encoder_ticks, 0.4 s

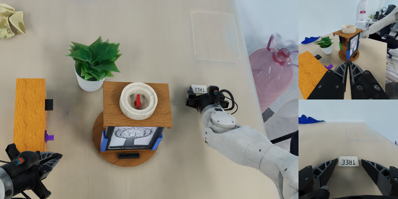R joints -25 -51 -16 -63 101 -9 -26, 641 -276 8, 85 -5 -53, -6 -100 0, 69. L joints 86 34 -48 -128 -81 -22 -24, 332 214 231, 50 -71 -50, -82 -57 0, 0. Camera 11 193 1170, 45 -21 -87, -9 -98 19
1766,1470,1866,1335,3194,1942,1750,69,3022,2430,1503,590,1129,1798,1779,0

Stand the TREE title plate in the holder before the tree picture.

1766,1468,1865,1336,3196,1942,1751,70,3022,2430,1503,590,1129,1798,1779,0
